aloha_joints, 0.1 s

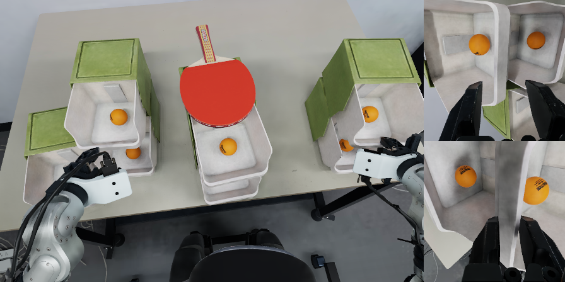R joints -6 -66 -23 -13 -29 5 68, 315 -330 175, 77 -8 -63, 64 2 77, 18. L joints 12 73 44 -48 12 37 -74, 256 265 214, 80 -1 -60, -60 -8 -80, 40. Camera 67 42 694, 44 0 -90, 1 -100 0
[0.204, 1.277, 0.766, -0.837, 0.205, 0.651, -1.291, 0.46, -0.099, -1.146, -0.393, -0.231, -0.506, 0.082, 1.182, 0.21]

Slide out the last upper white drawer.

[0.204, 1.277, 0.766, -0.837, 0.205, 0.651, -1.291, 0.47, -0.062, -1.130, -0.450, -0.273, -0.499, 0.085, 1.186, 0.18]
